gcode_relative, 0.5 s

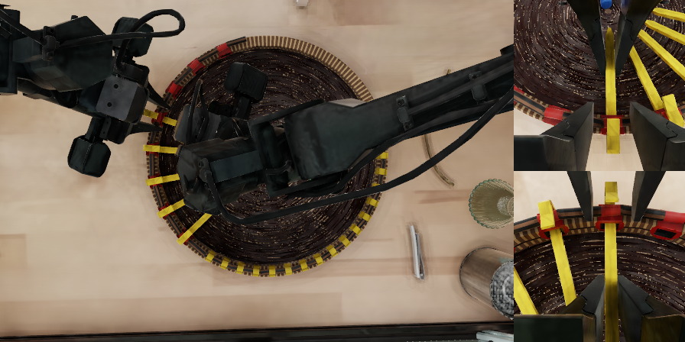R -74 67 42, 22 57 -79, 93 -36 1, 7. L -55 117 62, -24 -61 -76, -93 36 0, 25. Camera -127 -4 701, 0 -1 -100, -2 -100 1

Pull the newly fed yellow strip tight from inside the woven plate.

T1 G91 G1 X-3.3 Y-9.7 Z0.0 A0.0 B0.0 C0.0 S19.8
T2 G91 G1 X-1.2 Y-0.4 Z0.8 A0.0 B-0.1 C-0.1 S25.6
